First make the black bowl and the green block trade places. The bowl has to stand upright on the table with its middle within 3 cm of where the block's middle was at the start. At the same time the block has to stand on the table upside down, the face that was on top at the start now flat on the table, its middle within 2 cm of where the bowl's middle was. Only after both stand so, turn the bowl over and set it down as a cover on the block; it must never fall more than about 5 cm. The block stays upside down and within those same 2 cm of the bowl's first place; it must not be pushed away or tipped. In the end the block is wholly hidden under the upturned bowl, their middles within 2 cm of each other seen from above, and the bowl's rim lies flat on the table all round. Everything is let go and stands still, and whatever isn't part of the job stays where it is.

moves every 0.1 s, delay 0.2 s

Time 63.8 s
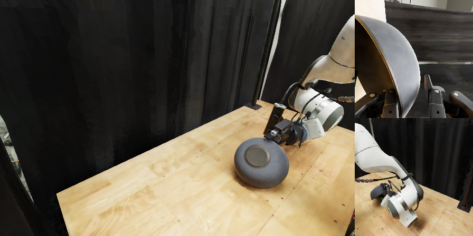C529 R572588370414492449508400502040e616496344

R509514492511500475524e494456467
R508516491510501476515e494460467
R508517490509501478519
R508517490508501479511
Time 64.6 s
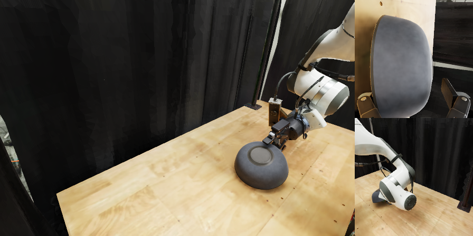C529 R574601372421540454467408478086e609482331

R514509494503501490500
R516507496502501492500
R518504498501501494500
R519503500500501495500
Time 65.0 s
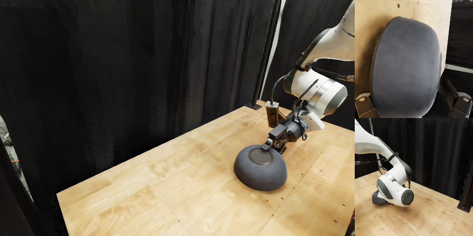C529 R575606372425550456458413473087e606481328

R521502501500500496500
R523502503500500496500
R525501504500499497500
R526501505500499497500
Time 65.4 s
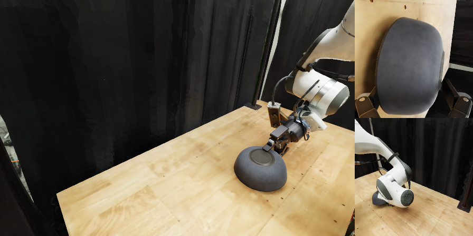C529 R578607374426552458456415472087e606481328

R528498507500498498500
R528495509500498498500e514498510
R529487510499497499500e516494508
R530480510
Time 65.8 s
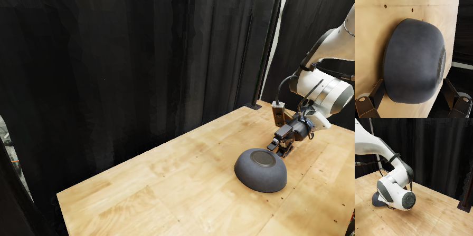C529 R584608376427554459453416473087e608481329

R528467509
R526457508
R521451505
R517448503
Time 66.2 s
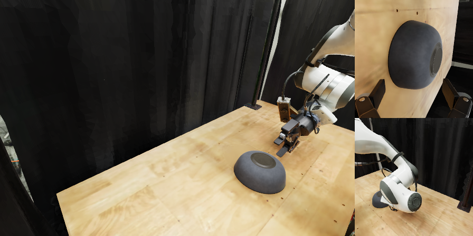C529 R591604380427554458454416472087e612480332

R513456499
R510464496
R507477493
R505486491497500498500
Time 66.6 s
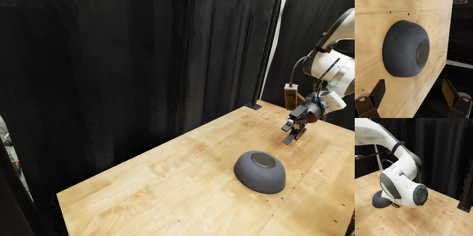C529 R595592384427554458455416470087e616475330

R504492489497500498500
R505494489497500498500
R505494489497500498500
R505494489497500498500
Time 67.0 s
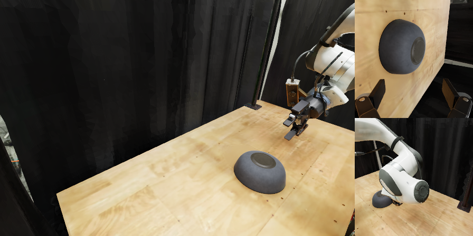C529 R595589385427554458455416471087e617473329

R504493491
R502493493
R500495496
R500497499
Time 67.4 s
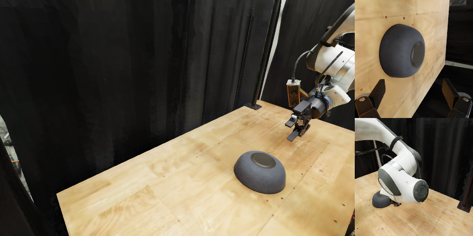C529 R597589383428554457453416472087e617472328

hold
R500502501
R500503501
R500503501
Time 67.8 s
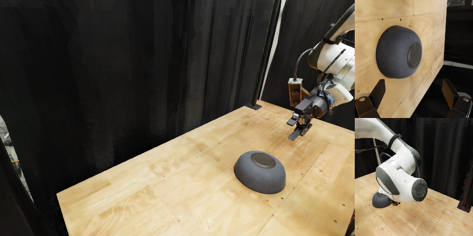C529 R597587382428554457453416473087e618470327

R500503502
R500503502
R500503502
R500503502
R500503502
R500503502
R500503501
R500502501
R500502501
R500502501
R500502501
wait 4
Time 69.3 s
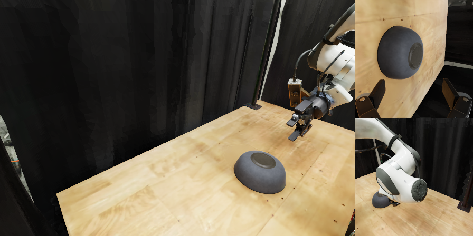C529 R597588382428554457453416473087e618471327

done
